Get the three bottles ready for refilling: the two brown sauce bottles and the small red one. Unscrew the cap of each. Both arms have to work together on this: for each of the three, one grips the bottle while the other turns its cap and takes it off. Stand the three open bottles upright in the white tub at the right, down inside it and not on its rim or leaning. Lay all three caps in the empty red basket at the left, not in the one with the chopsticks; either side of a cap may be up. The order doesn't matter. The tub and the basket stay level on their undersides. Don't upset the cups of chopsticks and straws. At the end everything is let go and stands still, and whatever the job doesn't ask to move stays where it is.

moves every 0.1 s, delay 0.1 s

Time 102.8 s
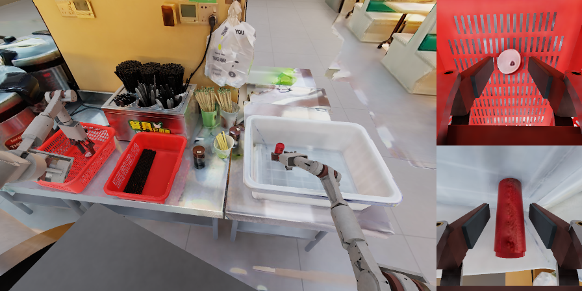C547 R576689416491565576401501488056e583621268 L342696421500600500597500477051e369613338 E526547

hold
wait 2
R500490498 L499477500
R500479497 L500455500
R501473496 L499443501
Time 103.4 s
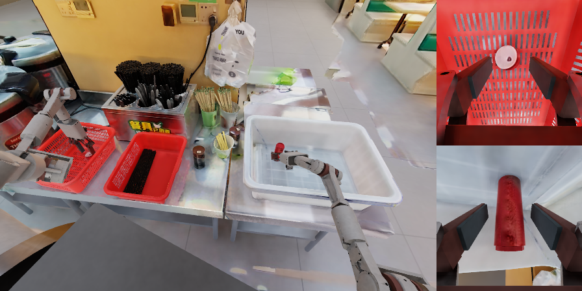C547 R576686416491565576401500488058e582622267 L342690420501600499597499476052e368612338 E526547

R501471495 L499439501
R500469495 L512443497
R500467495 L526449493
R500467496 L542469487
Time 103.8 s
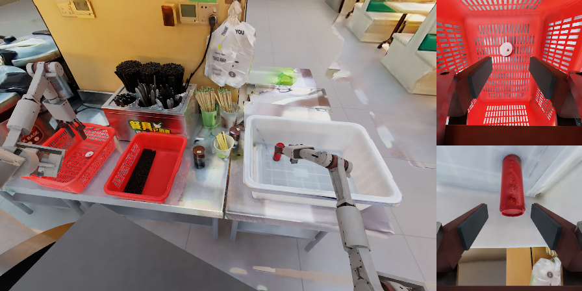C547 R577673414491565576401500488058e581625265 L345665419500600499597500477052e366609338 E526547

R501468496e490498500 L554487482
R500467495e489497501 L558495479
R498467494 L558495479
R496469491500498500519 L559496480500503500500
